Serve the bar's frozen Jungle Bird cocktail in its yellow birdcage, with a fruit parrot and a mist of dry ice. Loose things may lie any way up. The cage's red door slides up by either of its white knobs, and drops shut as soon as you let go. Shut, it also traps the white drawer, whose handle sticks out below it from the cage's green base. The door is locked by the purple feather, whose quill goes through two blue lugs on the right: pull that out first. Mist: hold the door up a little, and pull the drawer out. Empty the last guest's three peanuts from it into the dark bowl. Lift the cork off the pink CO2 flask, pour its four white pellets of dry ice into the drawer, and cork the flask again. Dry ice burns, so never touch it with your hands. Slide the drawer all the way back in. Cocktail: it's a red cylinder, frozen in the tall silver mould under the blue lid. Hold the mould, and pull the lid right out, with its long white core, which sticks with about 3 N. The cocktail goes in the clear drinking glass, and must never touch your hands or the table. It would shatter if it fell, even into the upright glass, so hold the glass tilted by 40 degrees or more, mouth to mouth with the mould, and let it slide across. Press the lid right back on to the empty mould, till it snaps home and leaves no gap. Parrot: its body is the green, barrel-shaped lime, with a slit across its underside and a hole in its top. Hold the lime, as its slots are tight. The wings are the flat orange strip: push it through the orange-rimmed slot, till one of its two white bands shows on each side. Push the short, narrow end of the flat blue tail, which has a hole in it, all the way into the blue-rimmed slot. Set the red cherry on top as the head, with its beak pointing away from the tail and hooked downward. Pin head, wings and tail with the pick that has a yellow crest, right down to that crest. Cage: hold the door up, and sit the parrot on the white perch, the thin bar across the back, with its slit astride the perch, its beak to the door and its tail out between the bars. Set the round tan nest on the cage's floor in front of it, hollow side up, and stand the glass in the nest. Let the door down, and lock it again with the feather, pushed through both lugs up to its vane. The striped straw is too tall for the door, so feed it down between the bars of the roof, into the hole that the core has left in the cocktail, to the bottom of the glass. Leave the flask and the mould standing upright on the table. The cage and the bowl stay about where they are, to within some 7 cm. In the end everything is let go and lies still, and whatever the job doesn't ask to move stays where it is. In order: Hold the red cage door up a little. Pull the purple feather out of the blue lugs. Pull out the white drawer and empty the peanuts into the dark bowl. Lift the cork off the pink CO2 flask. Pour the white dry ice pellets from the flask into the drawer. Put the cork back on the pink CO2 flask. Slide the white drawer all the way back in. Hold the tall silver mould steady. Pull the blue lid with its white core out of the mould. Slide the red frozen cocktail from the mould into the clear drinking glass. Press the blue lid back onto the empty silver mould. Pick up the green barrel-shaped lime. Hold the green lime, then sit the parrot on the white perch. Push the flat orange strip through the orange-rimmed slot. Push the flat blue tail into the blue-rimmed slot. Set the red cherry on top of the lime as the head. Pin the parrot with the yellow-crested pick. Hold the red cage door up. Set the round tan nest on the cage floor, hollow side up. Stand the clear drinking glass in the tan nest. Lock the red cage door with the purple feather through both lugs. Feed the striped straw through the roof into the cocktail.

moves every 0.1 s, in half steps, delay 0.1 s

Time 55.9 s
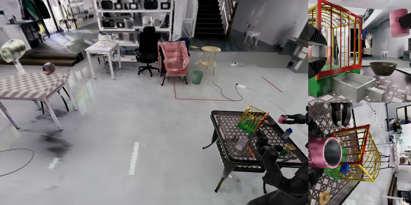C537 R783726484410534528532507595050e896668417 L735743473535500594500600500022e684716339

R430496457494516500490
R454494469496510501490
R453494471496510501490
R444502472494518498490
R430498459494516500490
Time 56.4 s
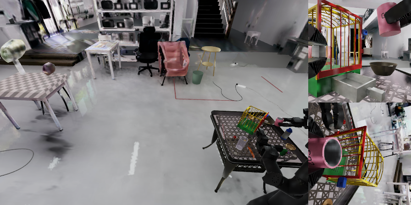C537 R770727477416538539546510588050e893676416 L735743473535500594500600500022e684716339

R457494472497508501490
R465512477497510501490e472558484
R460540480494520498490
R460536474492516499490
R475544481492514499490
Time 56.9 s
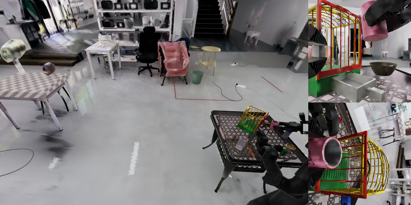C537 R759732471423541549558513580050e885694412 L735743473535500594500600500022e684716339

R482556492494518500490
R485568488492516499490
R488560485484516499490
R489552488477520498490
R489528488473518499490
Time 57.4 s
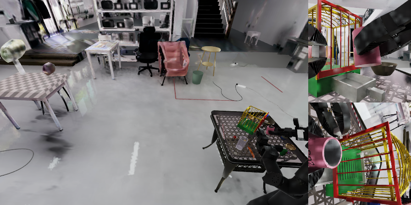C537 R755745469432547557571519568050e876706407 L735743473535500594500600500022e684716339

R492512487466514499490
R493494495468514502490e466526495
R491488501470514502490e462528493
R492492499469514504490
R493494502469514504490
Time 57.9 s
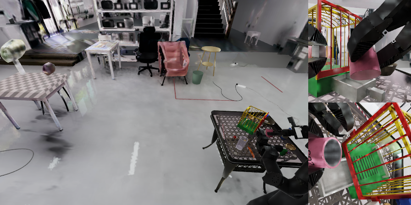C537 R752749465440564548579538549050e867713405 L735743473535500594500600500022e684716339

R493498502470514502490
R492498504469514504490
R491500501468514506490
R494502504468514506490
R492502504468514506490
